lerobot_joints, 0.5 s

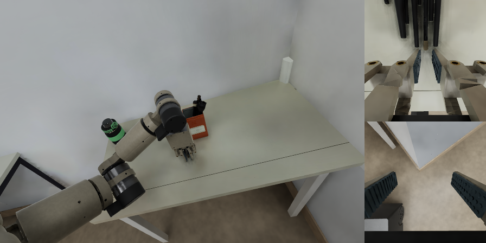R joints 117 -88 68 83 -11 -59 -154, 449 -433 -203, 41 -2 -91, -1 -100 2, 76. L joints 3 95 -53 -67 -32 116 -76, 569 322 19, 0 0 -100, 58 -82 0, 17. Base. Head 32 50. Camera 297 22 624, 51 49 -70, 48 -84 -25
{"right_j1.pos": 117.4, "right_j2.pos": -88.3, "right_j3.pos": 67.9, "right_j4.pos": 82.7, "right_j5.pos": -10.7, "right_j6.pos": -59.3, "right_j7.pos": -153.8, "right_grip.pos": 100, "left_j1.pos": 3.0, "left_j2.pos": 95.1, "left_j3.pos": -52.9, "left_j4.pos": -66.8, "left_j5.pos": -32.1, "left_j6.pos": 116.5, "left_j7.pos": -76.1, "left_grip.pos": 23, "forward.pos": 0.0, "left.pos": 0.0, "turn_left.pos": 0.0, "pan.pos": 32.1, "tilt.pos": 49.9}

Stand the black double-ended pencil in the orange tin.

{"right_j1.pos": 117.4, "right_j2.pos": -88.3, "right_j3.pos": 67.9, "right_j4.pos": 82.7, "right_j5.pos": -10.7, "right_j6.pos": -59.3, "right_j7.pos": -153.8, "right_grip.pos": 100, "left_j1.pos": 1.5, "left_j2.pos": 94.2, "left_j3.pos": -53.0, "left_j4.pos": -63.2, "left_j5.pos": -32.7, "left_j6.pos": 114.1, "left_j7.pos": -73.8, "left_grip.pos": 0, "forward.pos": 0.0, "left.pos": 0.0, "turn_left.pos": 0.0, "pan.pos": 31.9, "tilt.pos": 49.9}
